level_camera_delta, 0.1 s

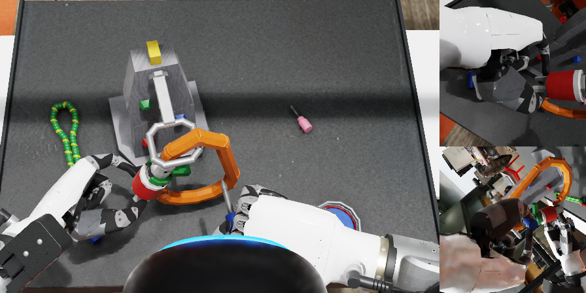R 36 658 210, -48 70 53, -88 -43 -21, 14, tips 5 86 180, -5 118 177, -14 82 116, -32 84 115, -51 89 116. L -77 735 275, 92 34 20, 22 -3 -98, 29, tips -3 -80 182, -12 -125 180, -21 -81 116, -38 -83 114, -56 -87 113. Camera 861, 3 91 42, 100 -3 0

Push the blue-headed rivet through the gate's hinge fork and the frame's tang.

R490502501500501500486t500499500i500500500m500500500 L500500500500500500471t500501500i500500500
